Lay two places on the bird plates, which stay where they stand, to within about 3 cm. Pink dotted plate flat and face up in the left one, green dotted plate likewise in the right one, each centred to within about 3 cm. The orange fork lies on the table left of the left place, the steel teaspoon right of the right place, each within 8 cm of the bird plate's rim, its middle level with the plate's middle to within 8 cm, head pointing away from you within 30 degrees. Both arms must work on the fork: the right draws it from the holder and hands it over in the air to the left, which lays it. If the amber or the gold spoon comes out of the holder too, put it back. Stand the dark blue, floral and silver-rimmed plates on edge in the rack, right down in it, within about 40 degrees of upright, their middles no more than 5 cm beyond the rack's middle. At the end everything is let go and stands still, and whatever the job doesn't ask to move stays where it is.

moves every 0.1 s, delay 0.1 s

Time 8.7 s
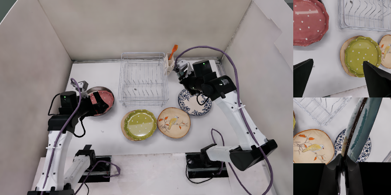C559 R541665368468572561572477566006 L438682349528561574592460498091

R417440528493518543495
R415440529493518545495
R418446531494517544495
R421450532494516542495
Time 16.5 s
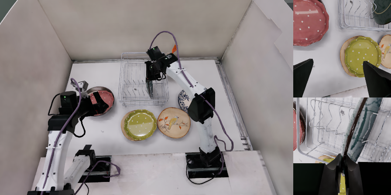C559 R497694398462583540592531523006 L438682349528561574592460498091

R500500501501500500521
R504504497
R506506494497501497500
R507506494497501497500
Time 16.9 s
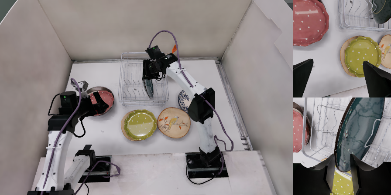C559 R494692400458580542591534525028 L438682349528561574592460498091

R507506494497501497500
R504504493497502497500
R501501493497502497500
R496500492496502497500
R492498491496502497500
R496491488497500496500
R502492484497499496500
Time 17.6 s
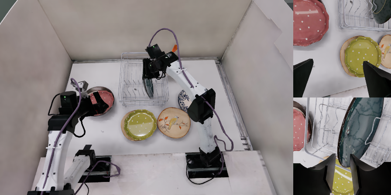C559 R494687398459580543591533525028 L438682349528561574592460498091

R517497484501494492500
R528498486507490489500
R545505482514481482500
R554508481520475479500
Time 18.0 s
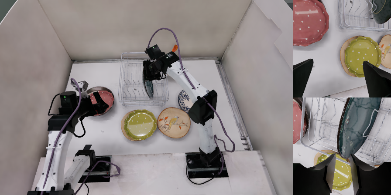C559 R498688392463584540591526531028 L438682349528561574592460498091

R562515482522471476500
R563521486523470475500
R561526488522470474500
R560530488522469473500
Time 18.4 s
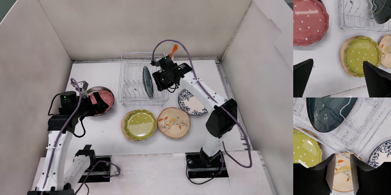C559 R518693381470585544582499557028 L438682349528561574592460498091

R560530487521468473500
R559528487521468474500
R558527486521467474500
R556527486521466474500
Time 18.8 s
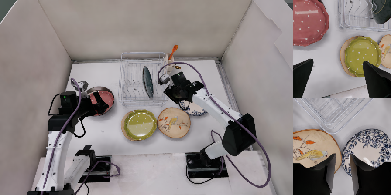C559 R538703372478584550559471576028 L438682349528561574592460498091

R555529484521465473500
R554529484520464473500
R553530482519464473500
R551530481518463473500
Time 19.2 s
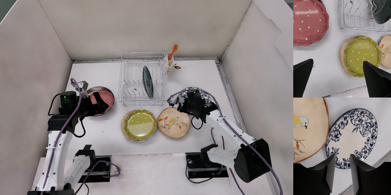C559 R558712363483580558524446581028 L438682349528561574592460498091

R545530481516466476500
R539530481513469479500
R527524486508478486500
R519520490504486492500
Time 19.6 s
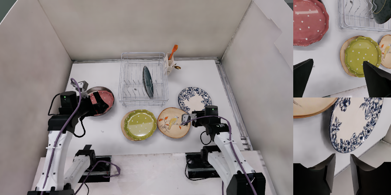C559 R578721355488573567493432573028 L438682349528561574592460498091

R503514496501489497500
R495512499499491501500
R491509500499493502500
R491508500499495503500
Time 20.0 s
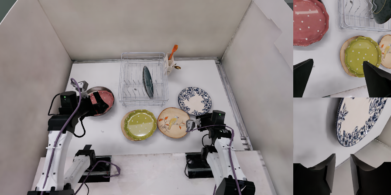C559 R582723354489572569482431570028 L438682349528561574592460498091

R493509499498497504500
R493510499498497504500
R494509499497498504500
R496508499498499503500
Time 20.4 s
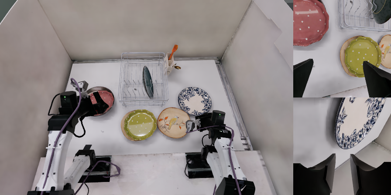C559 R581723354486572568481430569028 L438682349528561574592460498091

R498504499
hold
hold
hold
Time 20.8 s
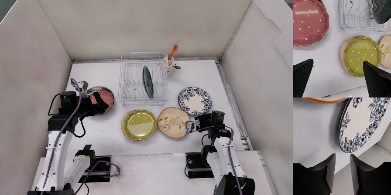C559 R580725353484573567481431570028 L438682349528561574592460498091

hold
hold
hold
hold
hold
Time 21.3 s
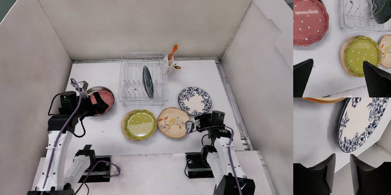C559 R580725354484572567481431570028 L438682349528561574592460498091

hold
R501500504501501499500
R502500508502501499500
R502505512
R502512514
R501516516
R500515519
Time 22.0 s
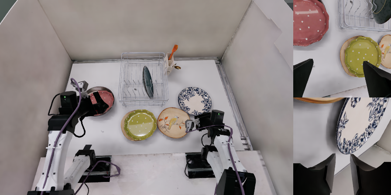C559 R580727356484572567482431570028 L438682349528561574592460498091

R499510524503501498500
R498506527504501498500
R497505526504501498500
R497504524504501498500
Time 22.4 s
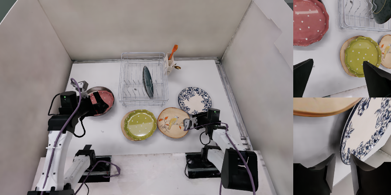C559 R579734360483575564482433573028 L438682349528561574592460498091

R498502517503501498500
R499501512502500498500
R500498509
R500498507
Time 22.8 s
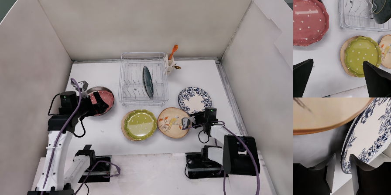C559 R578737363482575564482434573028 L438682349528561574592460498091

R500497505
R500498504
R500498504
R500498504
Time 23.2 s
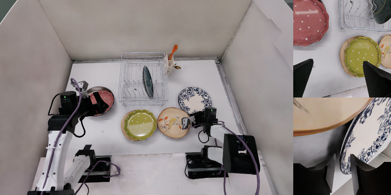C559 R578737363482575564482434572028 L438682349528561574592460498091

R500498504
R501498503
R501497503
R501497502
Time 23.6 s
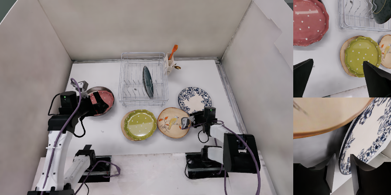C559 R577737364483575564481434572028 L438682349528561574592460498091

R501498502
hold
hold
hold
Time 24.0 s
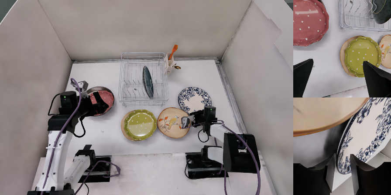C559 R578737364484575564481433572028 L438682349528561574592460498091

hold
R500500499500500500472
R500500500500500500472
R500500500500500500482
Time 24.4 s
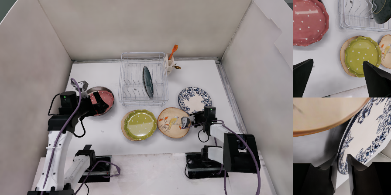C559 R578737364484575564481434572013 L438682349528561574592460498091

R500501498499500500493
R500502497499500500493
R500502498499500500493
R500495501500500500493
R500487504502499500493
R501471508506499500493
